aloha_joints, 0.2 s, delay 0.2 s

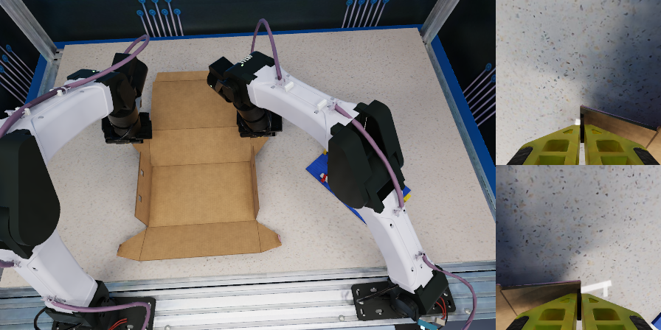R joints 37 138 123 -77 18 45, 388 -54 50, 16 -26 -95, -12 -96 24, 2. L joints -7 111 80 -52 -15 -15, 388 276 54, 18 24 -96, 11 -97 -22, 2. Camera -1 6 696, 42 -1 -91, -5 -100 -1
[-0.127, 1.940, 1.402, -0.900, -0.266, -0.264, 0.03, 0.647, 2.405, 2.145, -1.343, 0.307, 0.786, 0.03]

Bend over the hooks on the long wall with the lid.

[-0.126, 1.939, 1.413, -0.911, -0.265, -0.277, 0.00, 0.650, 2.398, 2.142, -1.349, 0.315, 0.784, 0.00]
